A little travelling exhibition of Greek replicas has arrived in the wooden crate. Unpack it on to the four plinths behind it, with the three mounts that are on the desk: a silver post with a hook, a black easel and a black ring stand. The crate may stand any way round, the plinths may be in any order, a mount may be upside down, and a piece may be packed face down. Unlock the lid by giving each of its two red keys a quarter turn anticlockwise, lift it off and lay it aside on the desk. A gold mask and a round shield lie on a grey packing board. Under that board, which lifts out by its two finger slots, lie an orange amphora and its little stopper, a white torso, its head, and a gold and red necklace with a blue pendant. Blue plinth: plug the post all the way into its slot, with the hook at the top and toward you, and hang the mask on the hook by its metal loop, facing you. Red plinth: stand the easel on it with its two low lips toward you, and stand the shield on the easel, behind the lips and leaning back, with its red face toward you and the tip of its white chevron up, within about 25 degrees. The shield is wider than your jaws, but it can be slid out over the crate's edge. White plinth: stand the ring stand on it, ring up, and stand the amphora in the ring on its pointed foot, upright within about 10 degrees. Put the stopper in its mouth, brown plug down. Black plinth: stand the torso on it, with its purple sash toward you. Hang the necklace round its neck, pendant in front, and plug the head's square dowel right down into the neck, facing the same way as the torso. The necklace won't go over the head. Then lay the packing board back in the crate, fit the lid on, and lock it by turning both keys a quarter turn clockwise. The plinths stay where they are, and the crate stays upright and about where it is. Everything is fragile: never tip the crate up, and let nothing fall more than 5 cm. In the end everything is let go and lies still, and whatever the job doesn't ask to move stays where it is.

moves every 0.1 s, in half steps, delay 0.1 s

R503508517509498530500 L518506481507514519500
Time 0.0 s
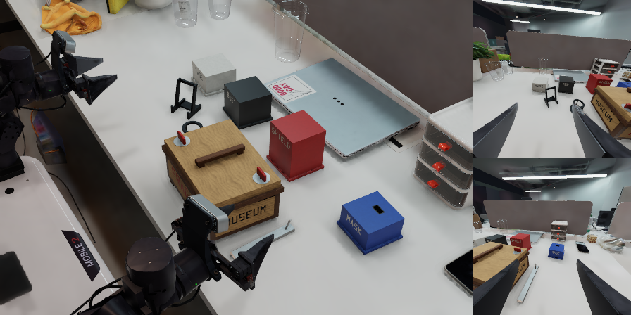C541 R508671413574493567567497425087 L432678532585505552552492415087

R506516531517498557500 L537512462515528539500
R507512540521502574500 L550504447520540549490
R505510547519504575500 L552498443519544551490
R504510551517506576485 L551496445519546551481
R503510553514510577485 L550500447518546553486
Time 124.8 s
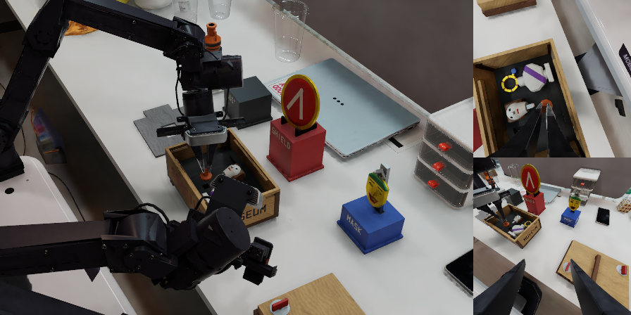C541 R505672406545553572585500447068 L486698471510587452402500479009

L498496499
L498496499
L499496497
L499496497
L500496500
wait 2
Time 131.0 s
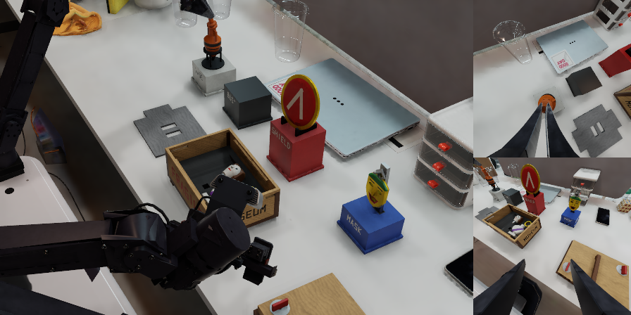C541 R505672406545553572585500447068 L487672580565576502508497400009

L502504501
L502506504
L502510501
L502514501
L502514501
L499512502
L499514502
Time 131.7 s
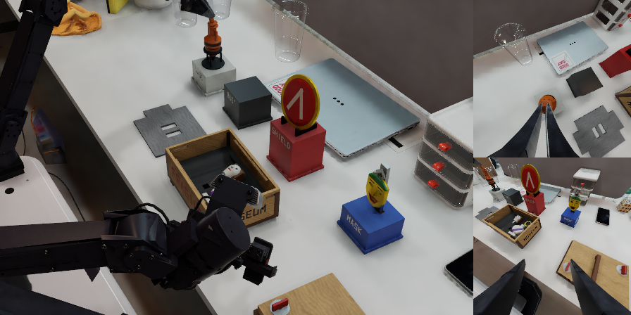C541 R505672406545553572585500447068 L488672580566575503507498400009

L497514501
L497514501
L497514501
L497514501
L497514501
L497514501
L497514501
L497514501
L497514501
L497512501
L497512501498498503521
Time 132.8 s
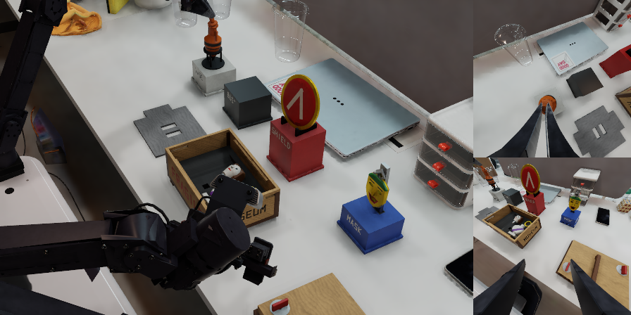C541 R505672406545553572585500447068 L488672580566575503507498400009

L497514501498498503521
L498508499499500502515
L504482501
L503484502
L503484502
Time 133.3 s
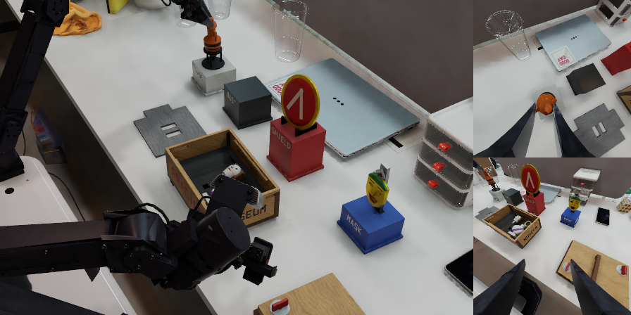C541 R505672406545553572585500447068 L487677580563577502508496400028

L504486501
R497508512498508525500 L491462499
R495516526497518551500 L479438496502502494500
R490522544490522565500 L464436481501502491500
R486522558486520568500 L457446467501502491500
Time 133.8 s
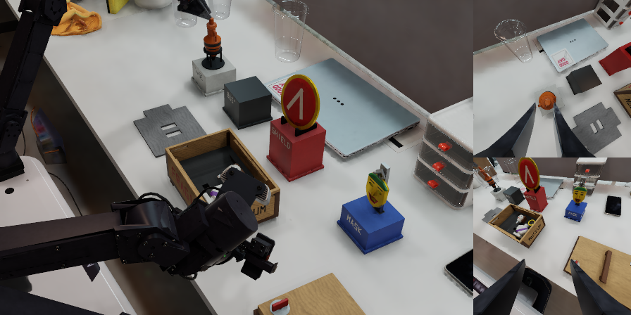C541 R504674412533565569580519443068 L483668579565576504508498400028

R484524571478518565500 L440454438501504488500
R484528578471518562500 L423454420501504484500
R486532579463518552500 L415464407502502482513
R487534578457518546500 L416478403502502482513
R487536573454518537500 L418500400502504482516
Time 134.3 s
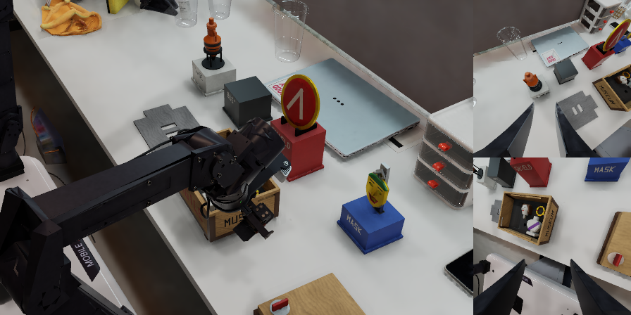C541 R500680432502588548561537429068 L463660559571570504507498400040

R487538570452518528500 L420512396501504481510
R489542567451518520500 L424524394499502483515
R490546565451516513500 L427532394499502483510
R491548564453512505500 L437538403499502483505
R491548561455510499500 L446538411499502483500
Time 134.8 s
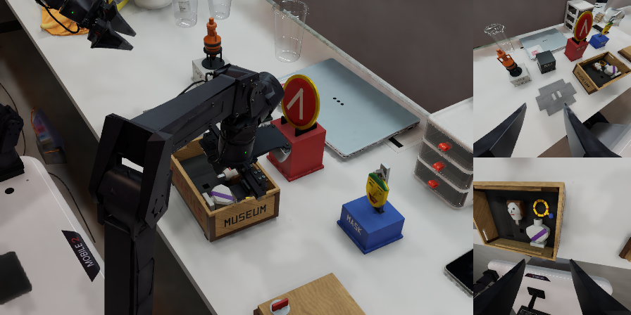C541 R497690452490599513549516414068 L443667533579561504506499400059

R492542548464508496500 L462530434498502484500
R493536536473504494500 L473522451499502487500
R498516513484502494500 L489510476498502492500
R502504497492502497500 L499502490
R502496489 L504500498
